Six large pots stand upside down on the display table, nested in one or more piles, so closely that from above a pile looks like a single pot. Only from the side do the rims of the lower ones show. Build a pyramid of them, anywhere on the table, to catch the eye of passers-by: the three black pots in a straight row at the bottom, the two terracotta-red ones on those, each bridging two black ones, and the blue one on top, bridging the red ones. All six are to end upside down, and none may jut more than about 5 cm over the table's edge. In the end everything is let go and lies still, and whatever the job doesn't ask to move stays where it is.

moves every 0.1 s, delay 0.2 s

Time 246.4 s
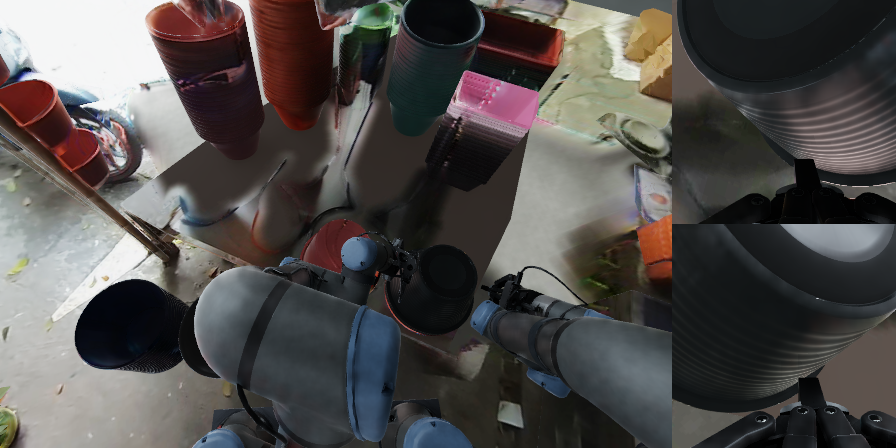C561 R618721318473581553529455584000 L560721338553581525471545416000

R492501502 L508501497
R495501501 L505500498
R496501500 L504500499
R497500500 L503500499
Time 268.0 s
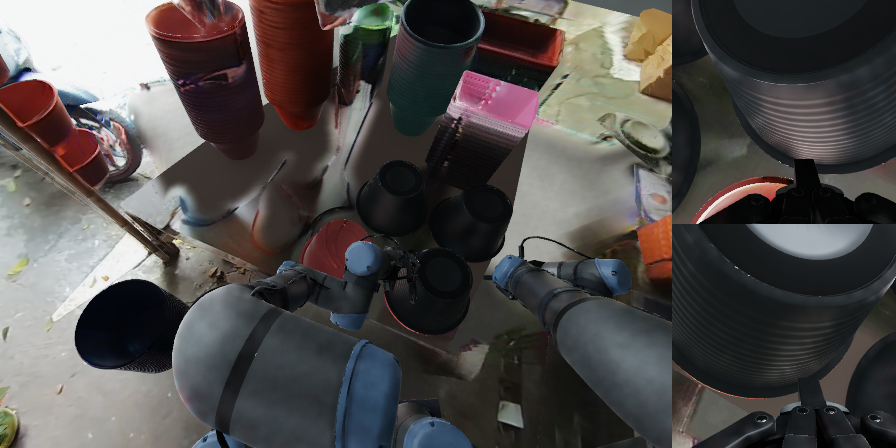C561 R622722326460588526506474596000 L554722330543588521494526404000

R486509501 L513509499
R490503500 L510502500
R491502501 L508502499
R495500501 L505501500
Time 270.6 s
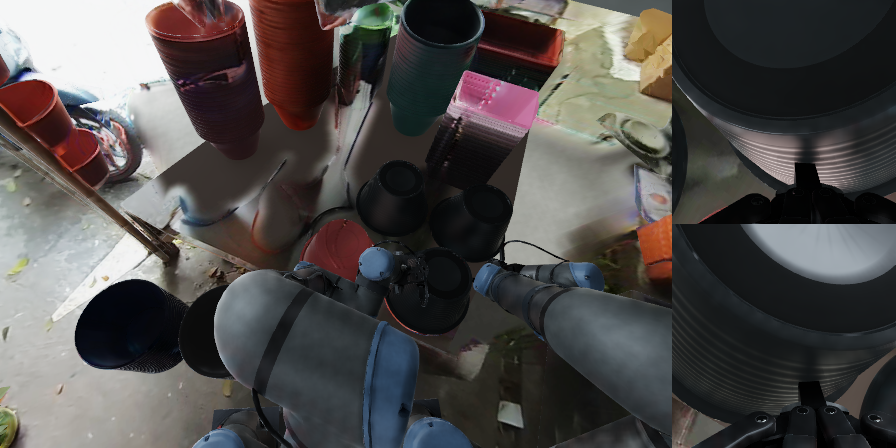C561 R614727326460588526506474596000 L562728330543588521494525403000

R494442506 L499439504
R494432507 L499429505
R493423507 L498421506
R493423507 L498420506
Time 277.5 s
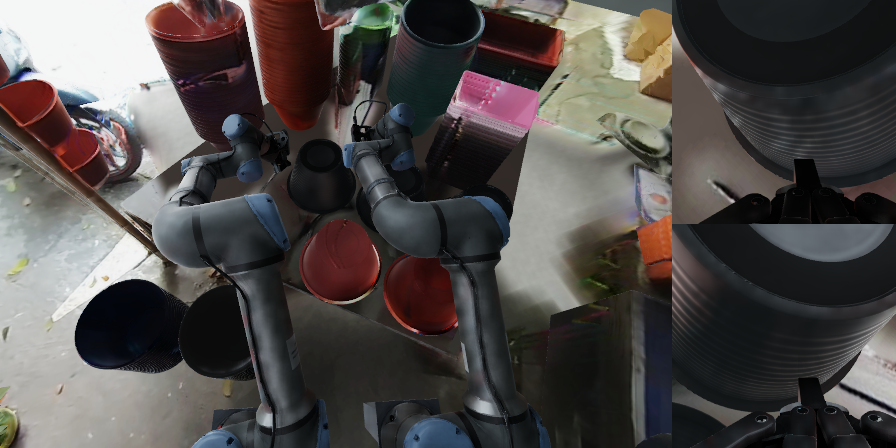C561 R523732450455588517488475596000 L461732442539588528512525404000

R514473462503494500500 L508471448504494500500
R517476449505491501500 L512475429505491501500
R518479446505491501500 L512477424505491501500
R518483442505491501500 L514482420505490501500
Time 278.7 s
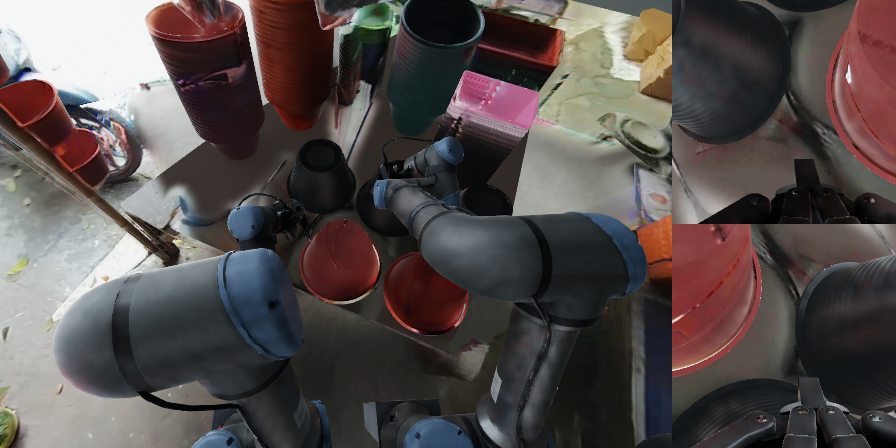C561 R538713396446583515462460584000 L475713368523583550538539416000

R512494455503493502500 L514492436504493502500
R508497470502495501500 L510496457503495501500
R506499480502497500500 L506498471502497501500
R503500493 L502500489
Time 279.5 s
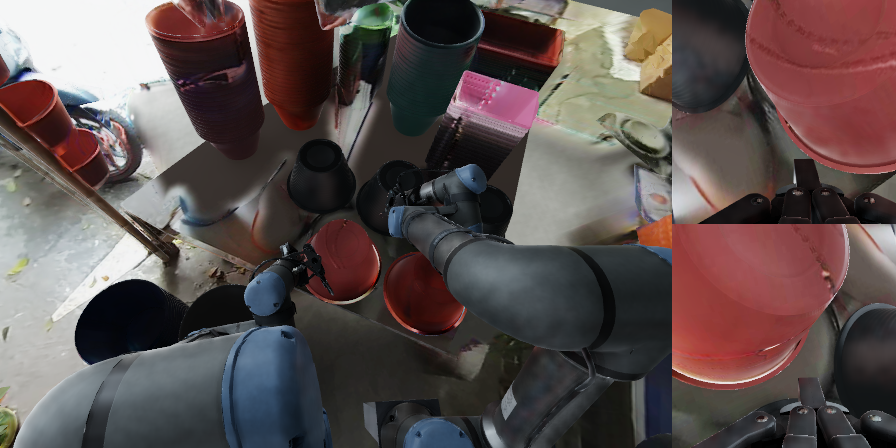C561 R543710374443581513453455576000 L482710337515581557546545424000

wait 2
R501504497500503500500 L497504502500502500500
R501508493500506500500 L495508505500505500500
R500522489500508500500 L493522507500507500500
R498533488500507500500 L495533508500508500500
R495544488499505500500 L498543507500506499500
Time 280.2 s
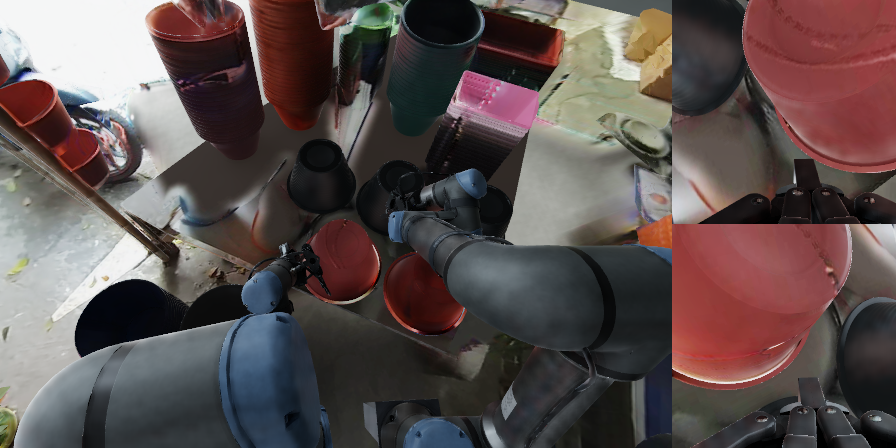C561 R544713373444581517458454578000 L480713338517581556542546421000

R494545490499504500500 L502543507500505499500
R490540492 L507538507
R489535492 L510533507
R487522493 L512520506
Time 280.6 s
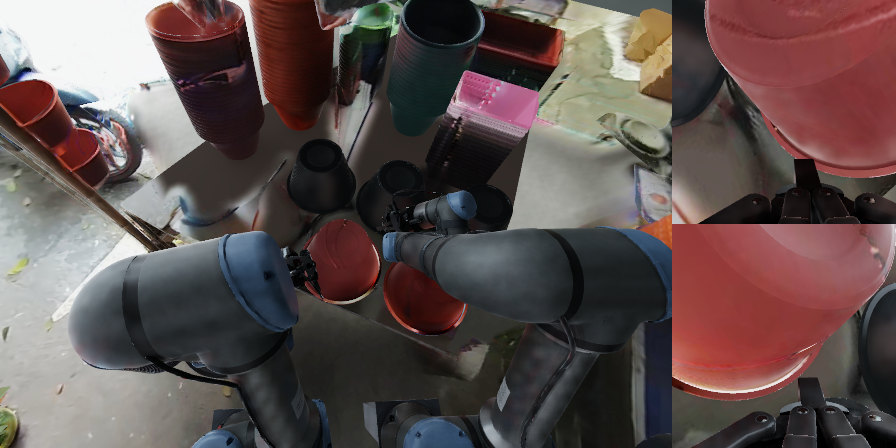C561 R543726369445581520462455581000 L480727340521581555538545419000

R488513493 L511511505
R490504495 L509502504
R492503496 L507501503
R495502497 L504500502
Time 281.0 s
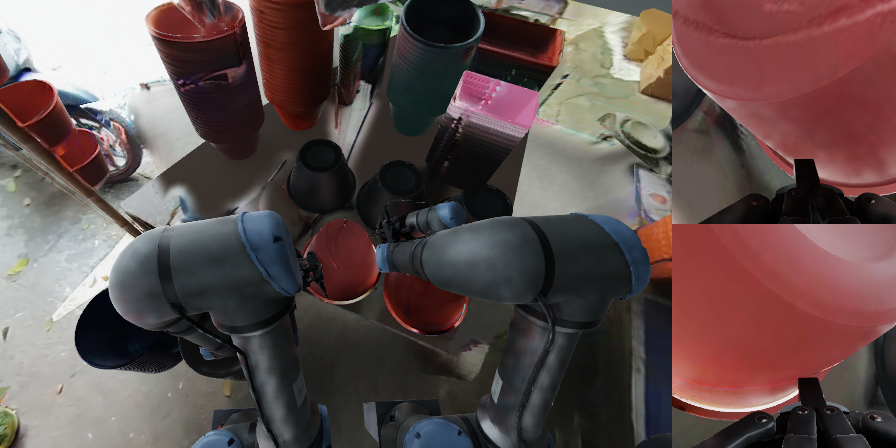C561 R538733367445581520463455581000 L484734342522581555537545419000

R496502497 L503500502
R498501498 L502501501
R498501499
hold
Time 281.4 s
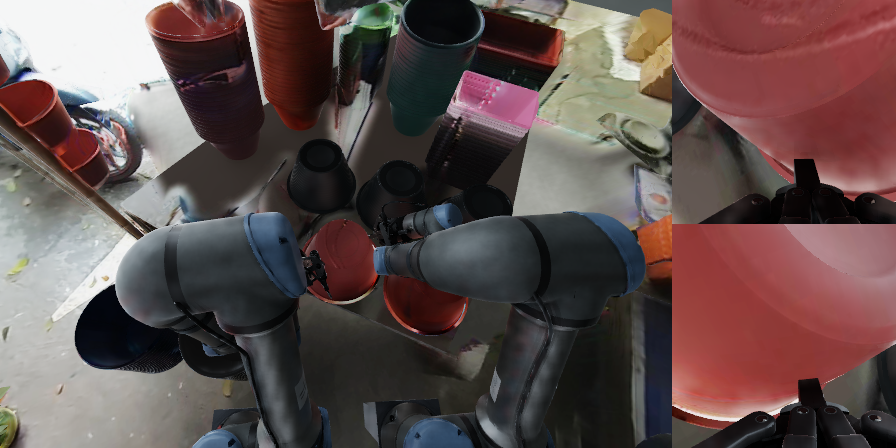C561 R537734366445581520463455581000 L486734343522581555537545419000

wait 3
L500500501
R499501499 L501500501
hold
R498501499 L502500500
hold
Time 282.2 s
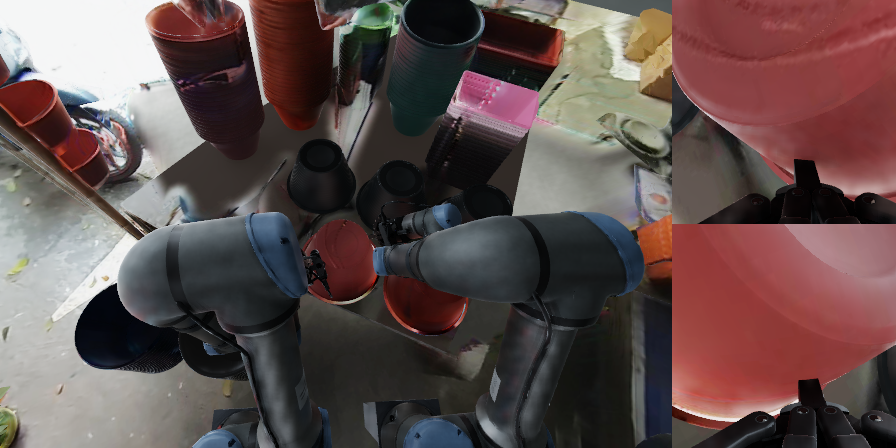C561 R536734366445581520463455581000 L486734343522581555537545419000

hold
hold
hold
hold
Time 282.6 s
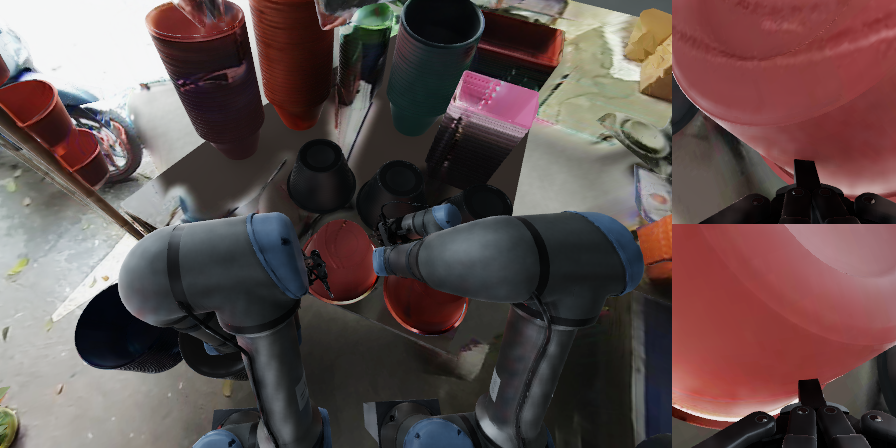C561 R536734366445581520463455581000 L486734343521581555537545419000

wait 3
R498500499 L502500500
R497500499 L503500501
R497495499 L503494501
R498490499 L503489502
R498475501 L503474503
R498464502500500501500 L504464504
R499445506 L504445508501502500500
R500436508500501501500 L505436511
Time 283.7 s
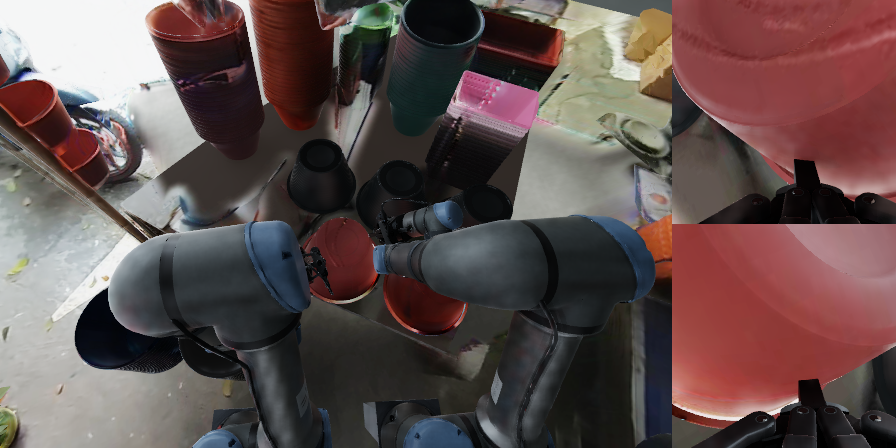C561 R536727366445581520463455581000 L486727344521581554537545419000

R501428515500502501500 L506428519501503500500
R503429518 L507429523501503499500
R503438521500502501500 L507438527501504499500
R504448521501502501500 L508447527501504499500
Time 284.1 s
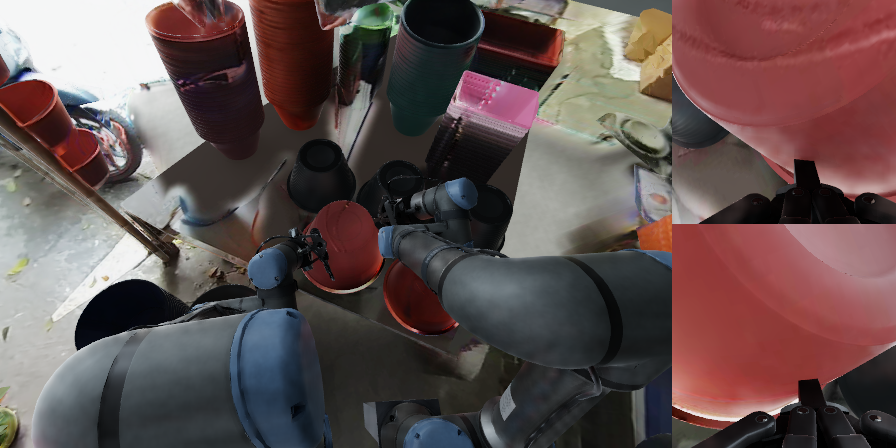C561 R537707370446581521465455582000 L487707349521581554536545418000

R502466516 L507466521
R501476511500501501500 L506476514
R499489504 L505490506
R498494502 L504494503
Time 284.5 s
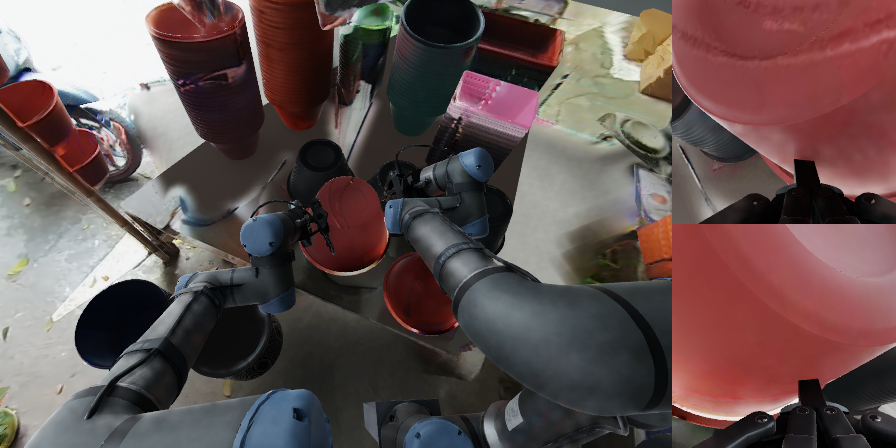C561 R539690377446581523467455583000 L488690357523581554533545417000

R498497500 L504498500
R498497500 L503498500
R498497499 L503498500
R497498499 L503498500
R497498499 L503498500
R497498499 L503498500
R498494503500500500500 L504494505
R499489507500501500500 L505489510500502500500
R502478520500502500500 L508479526500504500500
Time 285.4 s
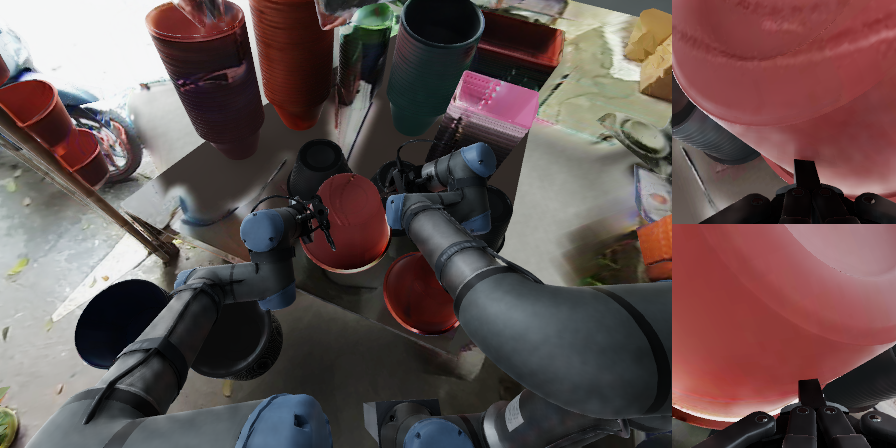C561 R540688378446581523467455583000 L488688359524581554533545417000

R505471529500503501500 L509472537500505500500
R510470546500505501500 L514471556501507499500
R513476554500507501500 L516475566500508499500
R514485563500508501500 L518486576500509499500
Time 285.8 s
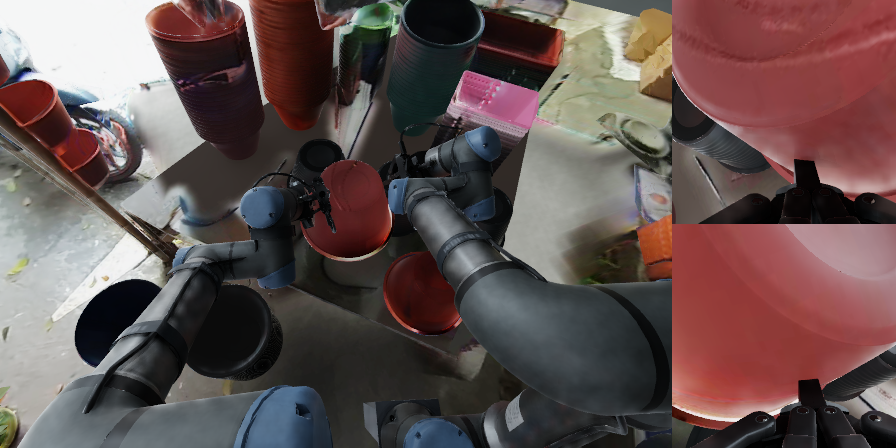C561 R542679389447581525471455584000 L490679371525581553529545416000

R514493563500508501500 L519492578500508499500
R514501564500507501500 L520501579500509499500
R514503564500507500500 L520502579500509499500
R513508561500507500500 L520507573500509499500
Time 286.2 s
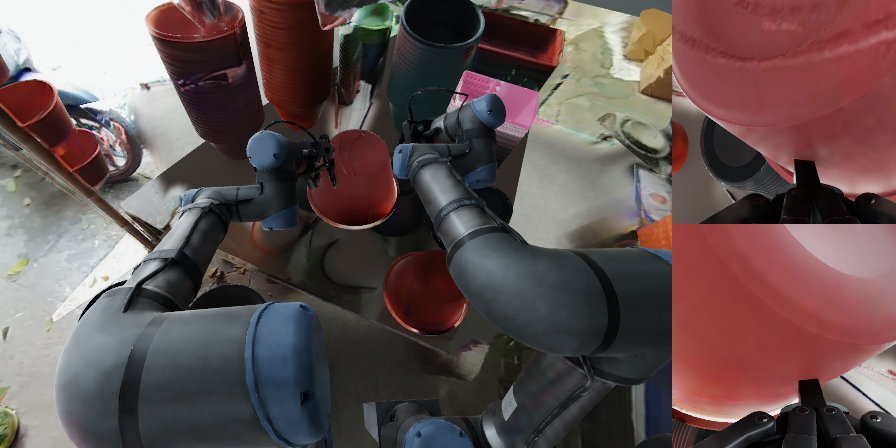C561 R549676412450581531480454587000 L495676401531581550521545413000

R512510557499507500500 L519510569500508499500
R508515542499505501500 L516514551500506499500
R504516531500503501500 L513516537500505499500
R500516515 L510516517500503500500
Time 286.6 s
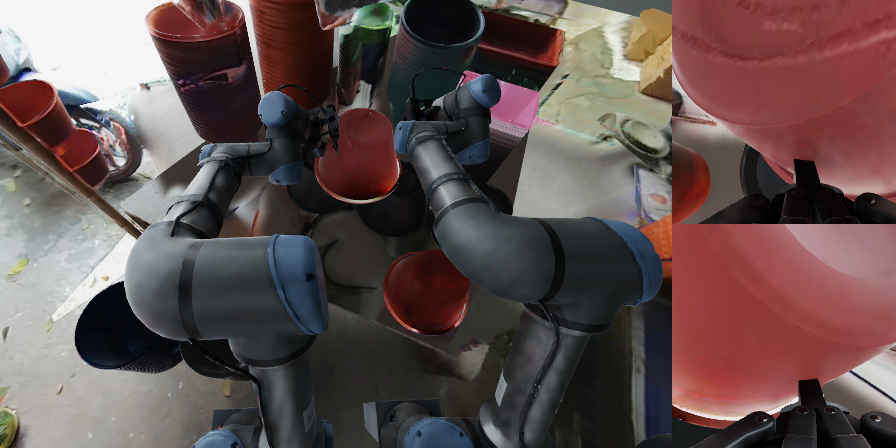C561 R554678431453581535487455588000 L499679424535581547514545412000

R499513508 L508514509
R497509501 L507510501
R496508500 L506507500
R496504500 L506503500
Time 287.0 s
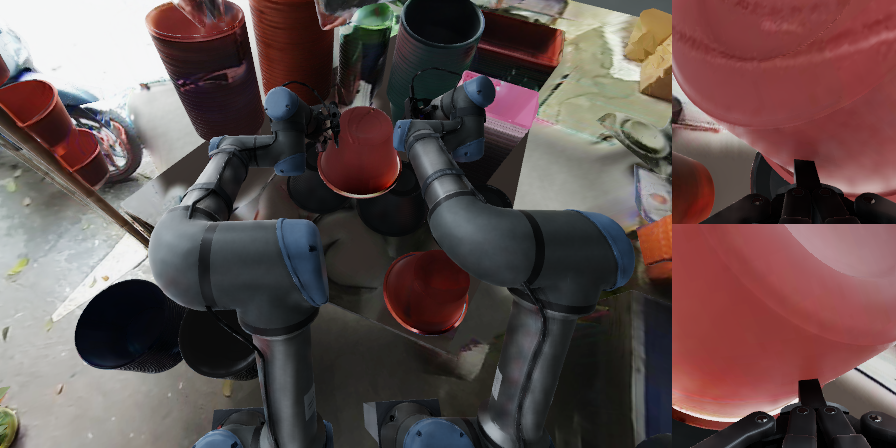C561 R555684437454581536489454588000 L501684431536581546511545411000

R496502500 L506501499
R496500500 L506500499
R496500500 L506499499
R496500500 L506499499
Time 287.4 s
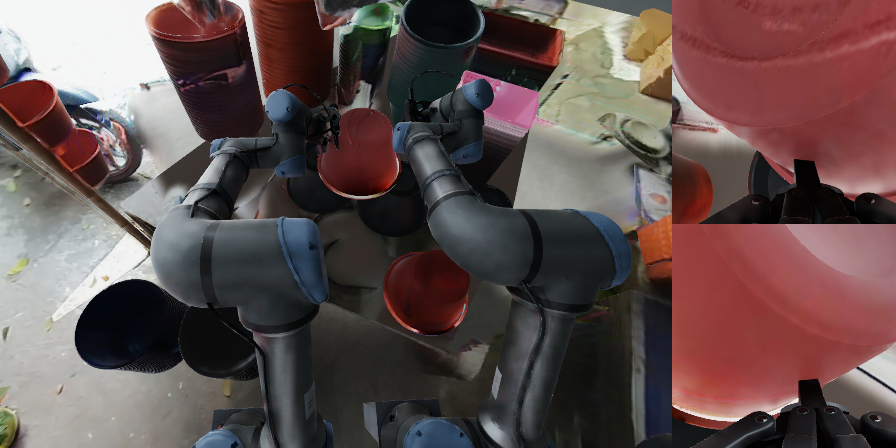C561 R555686437454581536489454588000 L501686431536581546511545411000

R496499500 L506499499
R496499500 L506499499
R496499500 L506499499
R500499500 L502499498
R503499501 L499499498
R507499501 L495498498
R511499502 L490496499
R515495502 L486494498
R516492502 L484491498
R513482498 L490481496
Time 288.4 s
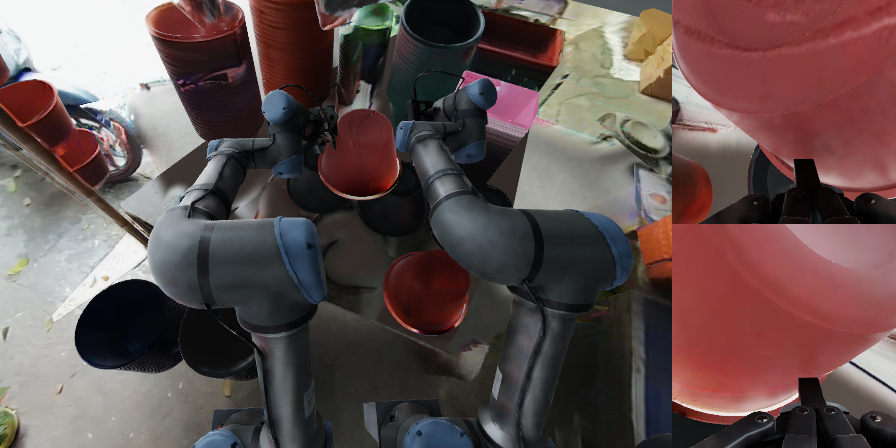C561 R558685438453581536489454588000 L499686431536581546511545411000

R509475494499501500500 L498473494
R511471481 L509471484499502499500
R517473471499503500500 L514475476499503499500
R528485453498504500500 L522486461498504499500
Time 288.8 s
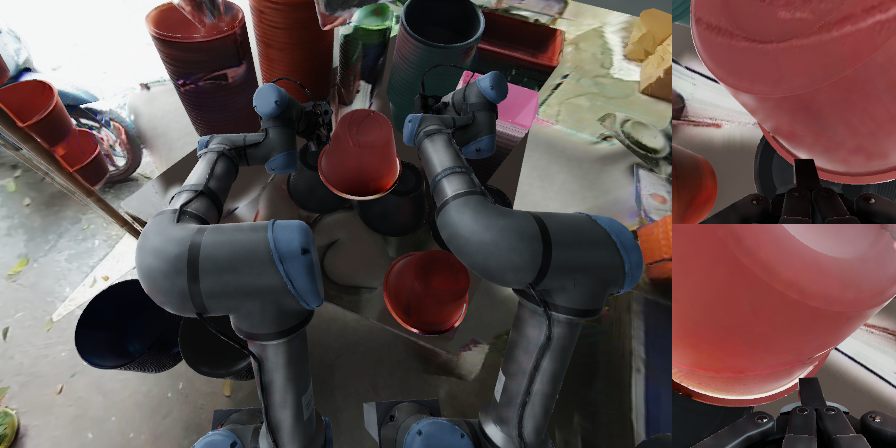C561 R562680436453581535489455589000 L496679429537581545511545411000

R533493443497505500500 L528495452497505500500
R538504434497505500500 L533506445497505500500
R537509433498505499500 L533510445497506500500
R538515433498505500500 L532516444497505500500
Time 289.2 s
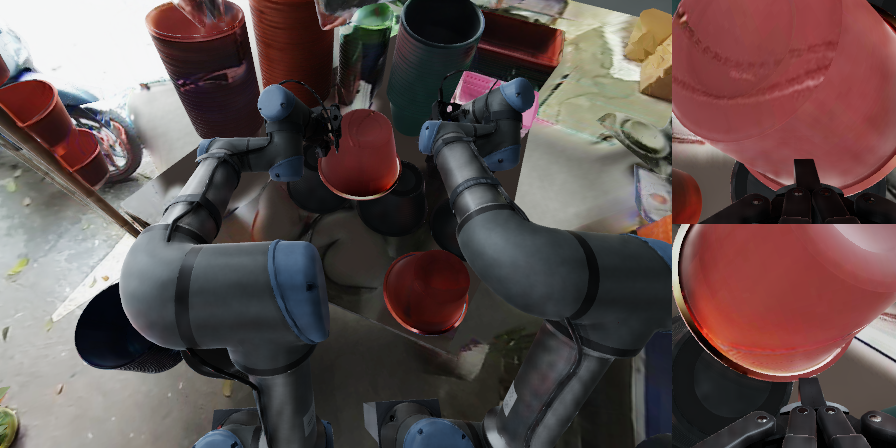C561 R571676419455582535494459591000 L505675415539582541506542409000

R537517433497505500500 L532517445497506500500
R537519434497506500500 L532521445497505500500
R536520434497506500500 L532521446497505500500
R537521434497505500500 L532522446497505500500
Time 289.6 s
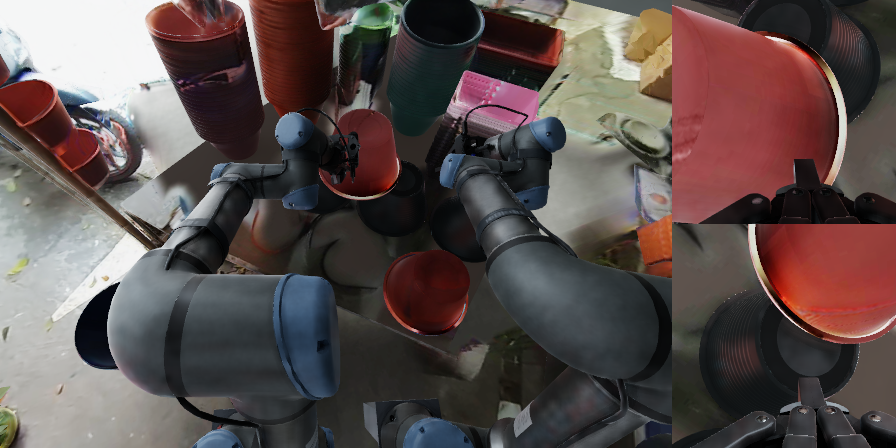C561 R585682394457584534500462593000 L517682394542584534500538407000

R537521434497505500500 L532522446497505500500
R536521434497505500500 L532522446497505500500
R536521434497505500500 L532522446497505500500
R536522433497505500500 L532522447497505500500
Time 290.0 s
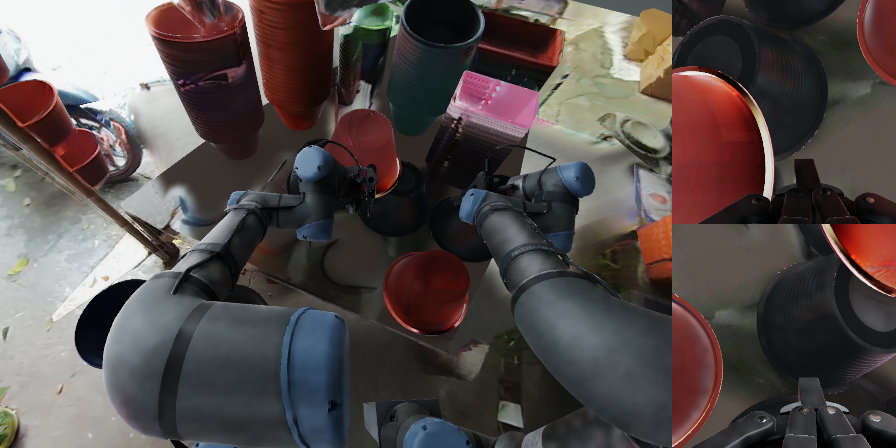C561 R600692367460585533507467594000 L530692372544586527493533406000

R535522434497505500500 L532522447497505500500
R535522434497505500500 L532522447497505501500
R535522435497505500500 L532523447497505501500
R531520442498505500500 L528521454497505501500
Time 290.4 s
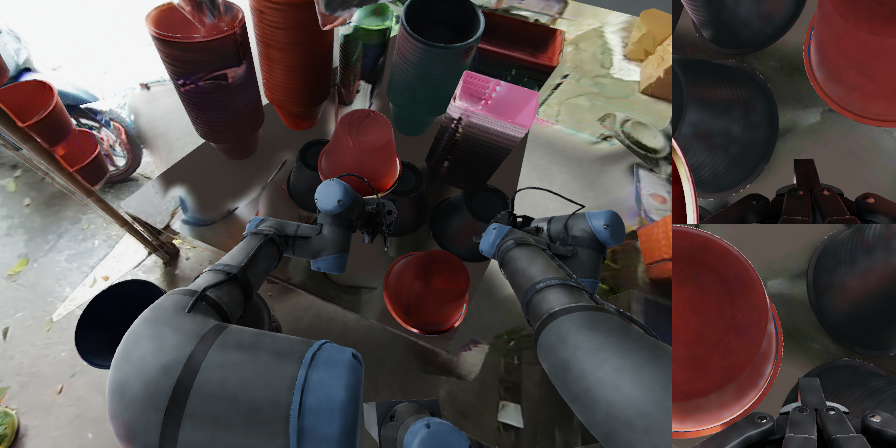C561 R611699345461587532512471595000 L540699354545586521488530405000

R526518449498504500500 L525519460498504500500
R518512467 L516514474498503500500
R512509478499502500500 L510511482
R505504491 L504505493
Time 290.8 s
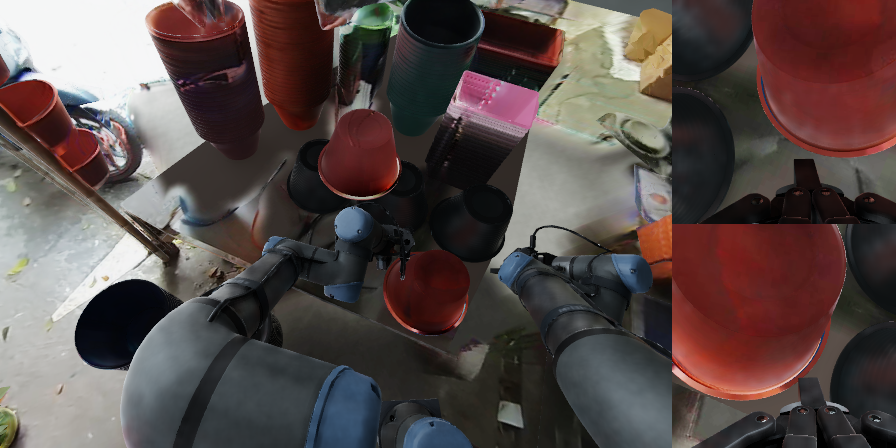C561 R622707325463588531518474595000 L550707338546587516482526405000

R502502496 L502502496
hold
hold
hold
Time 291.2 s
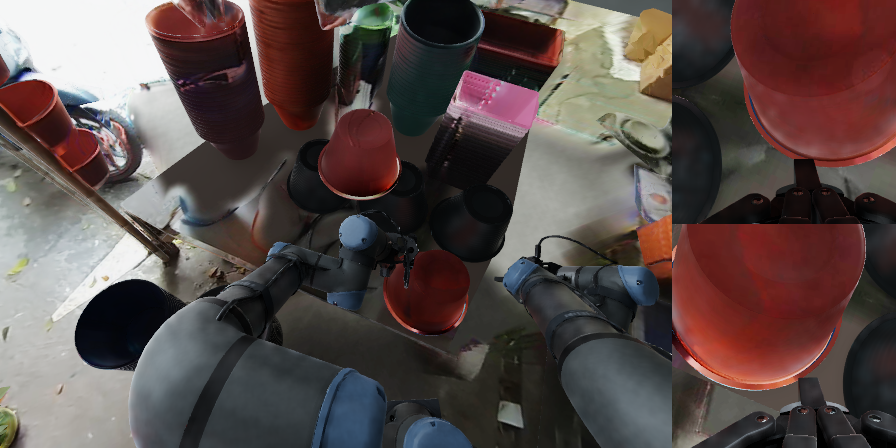C561 R624709321463588531519474595000 L552709335546588515481526405000

R499504496500503500500 L501504504500503500500
R498508493500506500500 L501508508500506500500
R495522490500508500500 L504522510500508500500
R494533491500508500500 L505533509500508500500
R491542494500506500500 L508542506500506500500
R489543497500504500500 L510542503500505500500
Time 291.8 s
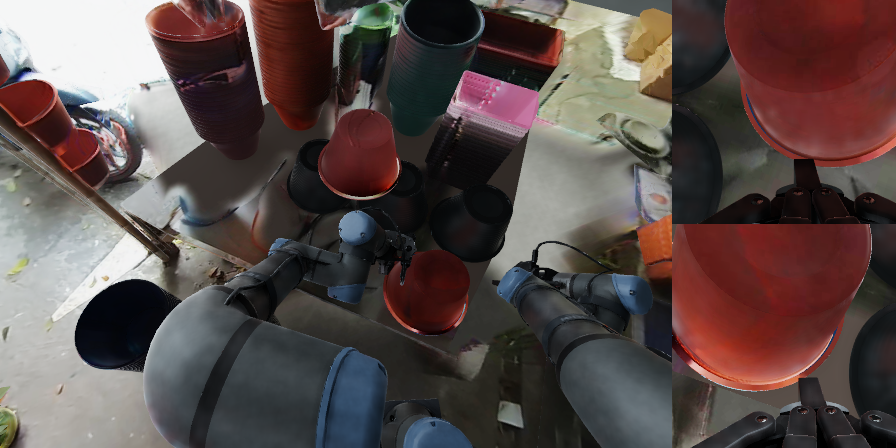C561 R623713318466588534526474593000 L553714337547588511475526407000

R485537501 L514536498
R484531503 L516530496
R484517505 L516517495
R487509504 L513509496
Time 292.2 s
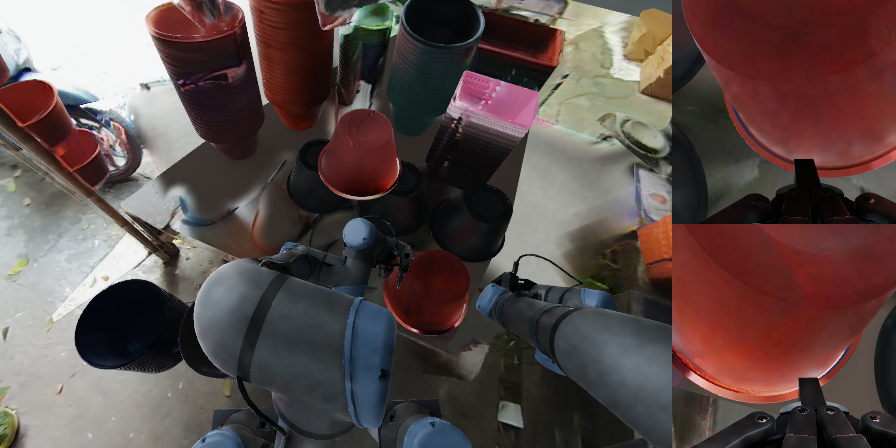C561 R619728318468588536530474592000 L557728338547588509469525408000

R490502503 L510501497
R492501502 L508501498
R494501501 L505500499
R495500501 L504501499
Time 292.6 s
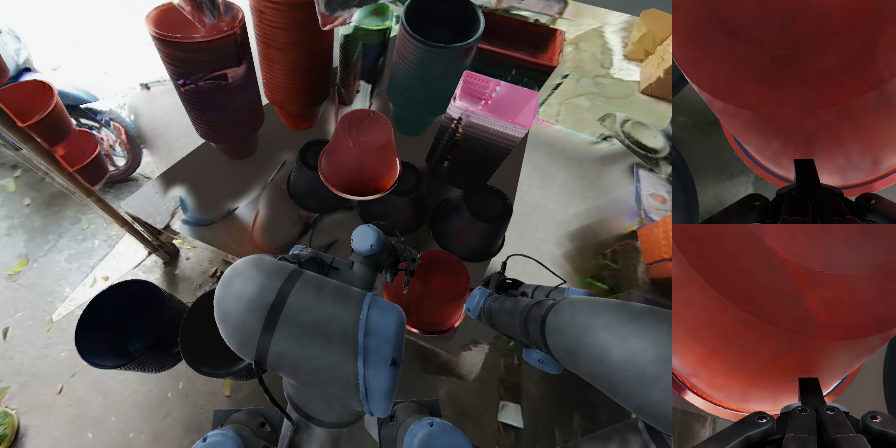C561 R614731319468588536530474592000 L561731336547588509469525408000

R496500501 L503500499
R496500501 L503500499
R496500500 L503500498
R496500500 L503500498
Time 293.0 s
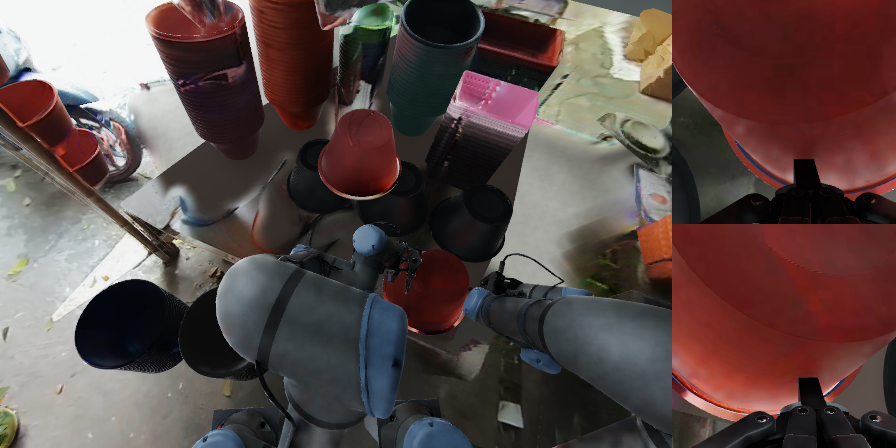C561 R614731319468588536530474592000 L562731337547588509470526408000

R496500500 L503500498
R496500500 L503500498
R496500500 L503500498
R496500500 L503500498
R496495501 L503495499
R497490501 L503490499
R497476503 L503476500
R498465505 L504464502
R498447508 L504447504
R499438510 L505437506
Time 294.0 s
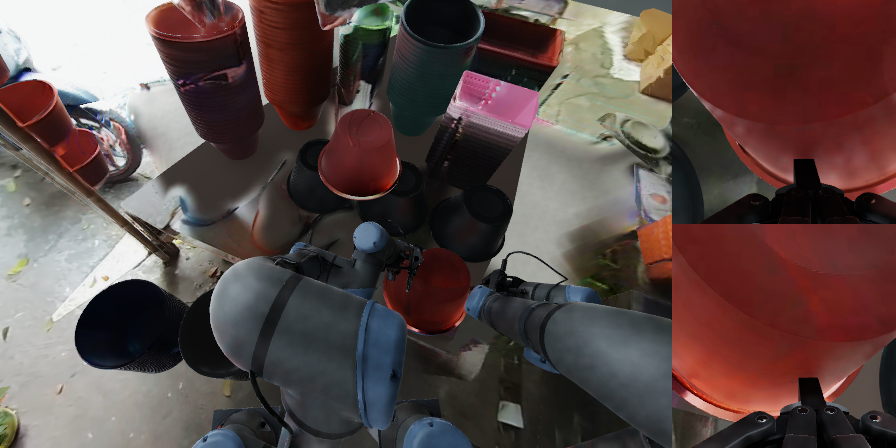C561 R614724320468588535531474592000 L562725337546588509470525408000

R499429513 L505428508500499499500
R500429515501498501500 L506427511
R500429520 L506428514
R501431524500497501500 L506430517501499499500
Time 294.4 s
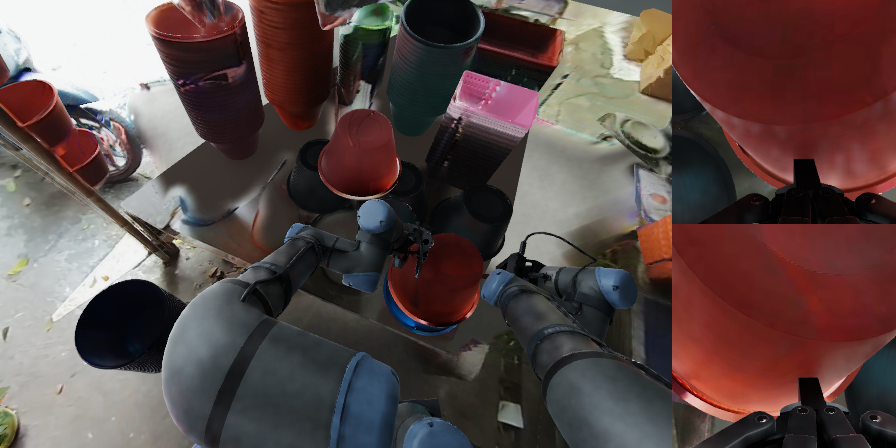C561 R615704323468588535530474592000 L563704340546588509470525408000

R501440526500497501500 L507440519501498499500
R502450525500497501500 L507449519
R500467519 L506467514500499499500
R499478514 L505477509
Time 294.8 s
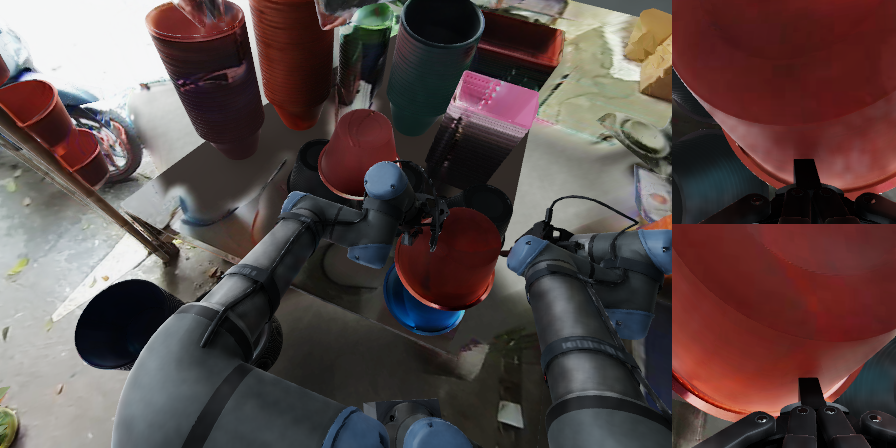C561 R616680331467588534528475593000 L564681347546588511473526407000

R497491507 L504490503
R497495504 L503494501
R496499501 L502499498
R496499501 L503499498
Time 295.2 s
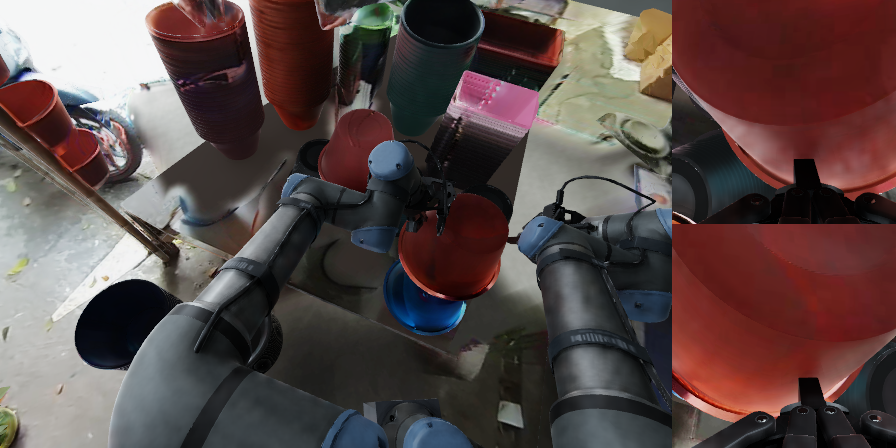C561 R617673335467588534527474593000 L565673350546588511473526407000

R496499501 L503498498
R497499501 L503498499
R497499501 L503498499
R497499501 L503498499
R498494506501498501500 L504493503500499499500
R499490511 L505488507
R502480527500497501500 L507479520500498499500
R504474539500496501500 L509474530499497500500
R507477557500494500500 L512477545499495500500
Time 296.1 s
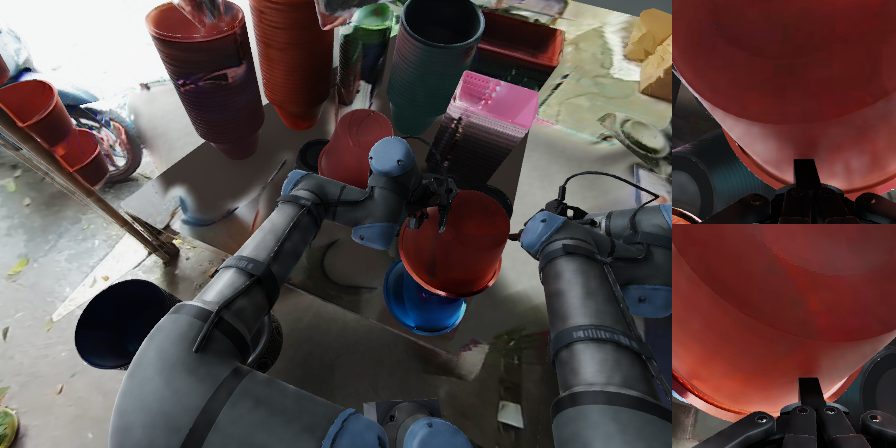C561 R618671338466588534526474593000 L565671352547588512475526407000

R509486565500493500500 L514486552500494500500
R511502574500493501500 L516502559500494499500
R511513576500493501500 L516512561500494499500
R510523578500492501500 L516522563499494499500
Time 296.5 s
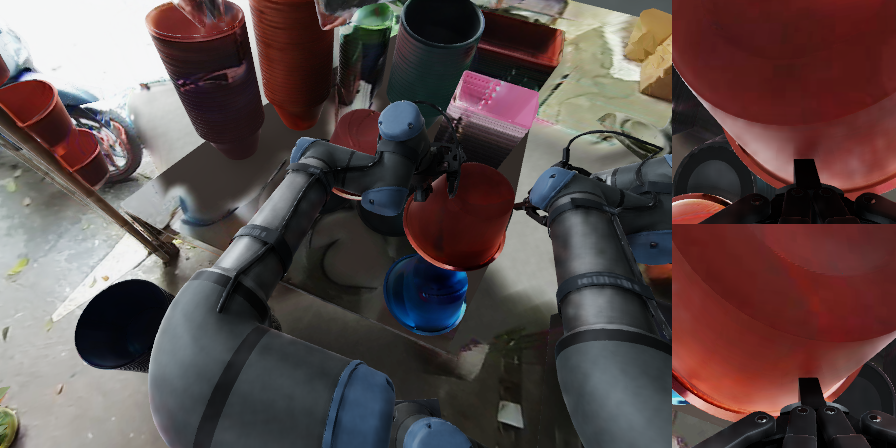C561 R622664358464588532520474595000 L569664369545588515481526405000

R510525578500492501500 L516525563500493500500
R510529573500493501500 L517528558500494500500
R508530569500494501500 L516530555500494500500
R505529551500495501500 L513528540500496499500
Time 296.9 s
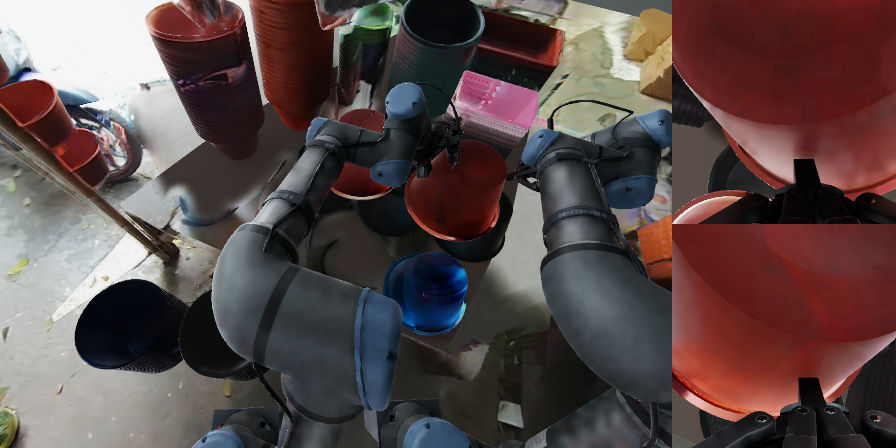C561 R627671386461588528511474596000 L573672393544588519489526404000

R502526537499496501500 L510526529500497499500
R498521518 L506520513
R496517511 L505516507
R495512504 L504510500
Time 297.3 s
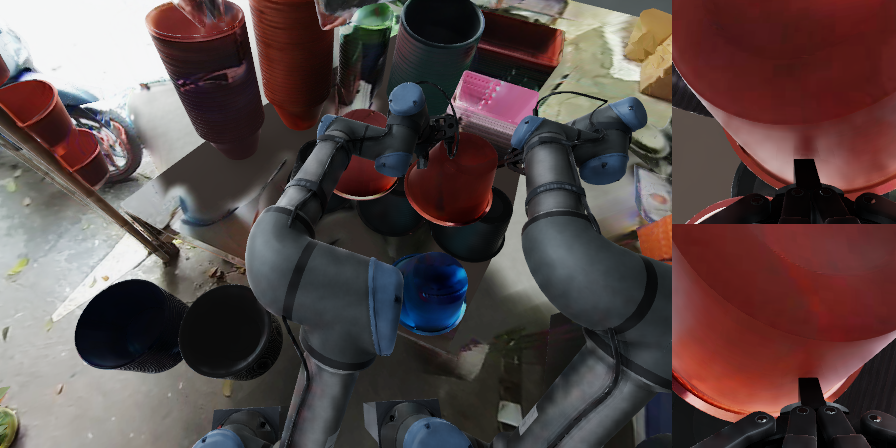C561 R631681404460588526506474596000 L577682408543588521495526404000

R495510503 L504509500
R495505502 L504505499
R495503501 L504502499
R495501501 L503500498
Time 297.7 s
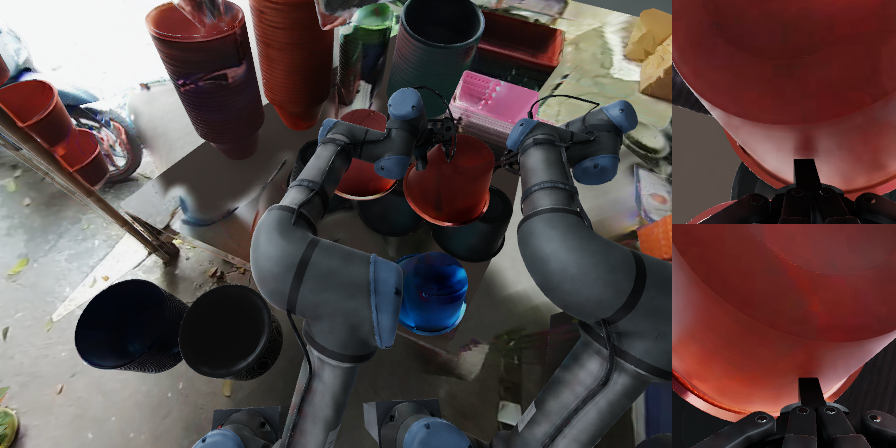C561 R631685405460588526506474596000 L577686409543588521495526404000

R495501501 L503500498
R495501501 L503500498
R495501501 L504498499
R495501501 L504498499
